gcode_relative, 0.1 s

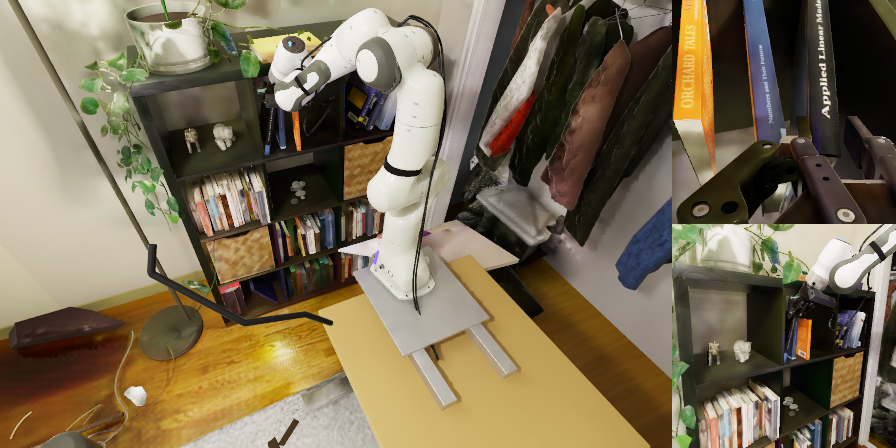R 655 204 571, 62 12 -78, 6 98 20, 31. Camera -646 505 1211, 65 -29 -70, -40 -92 0

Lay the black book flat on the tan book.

G91 G1 X-0.3 Y-0.3 Z-0.2 A0.0 B0.0 C-0.1 S30.4
